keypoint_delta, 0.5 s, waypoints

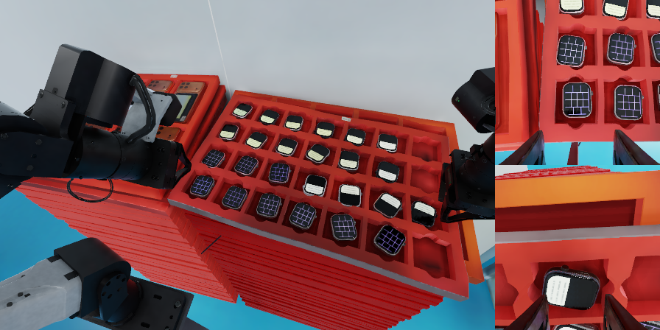R 290 447 229, -8 100 2, -35 -1 -94, 39. L -171 325 278, 20 82 54, 94 0 -34, 47. Camera 465, -11 77 62, 99 14 0

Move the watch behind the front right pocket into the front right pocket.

R501531502499499506495499496 L500500500495500501504500498
